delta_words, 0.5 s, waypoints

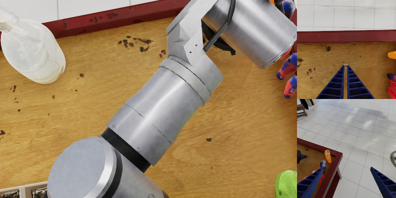R 270 554 348, -39 57 72, 87 -2 49, 103. L 46 693 337, -7 90 44, 99 0 16, 9. Camera 733, -10 96 28, 99 11 0

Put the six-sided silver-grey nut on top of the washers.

L left 17 down 1 near 78 tipaway 0 close 6
